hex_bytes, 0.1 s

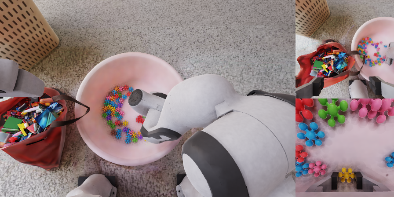R 74 853 145, 43 90 -11, 25 0 97, 27. L -354 430 133, -2 100 -1, 100 2 1, 77. Camera 871, 0 96 27, 100 0 0

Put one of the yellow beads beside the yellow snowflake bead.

7FD80676A800800800BCC80080080080080080001D
